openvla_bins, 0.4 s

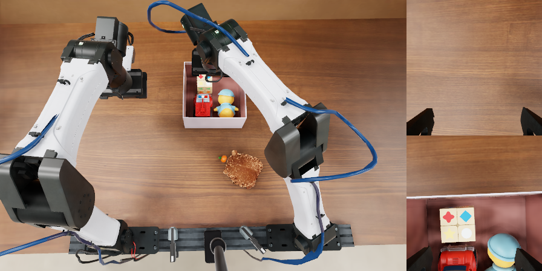R 26 -196 731, 2 -8 100, 100 4 -1, 67. L -204 -121 690, -5 7 100, 100 -2 5, 68. Camera 780, 0 -30 -95

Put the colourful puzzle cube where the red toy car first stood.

121 125 130 127 126 124 186 121 132 129 127 129 128 192
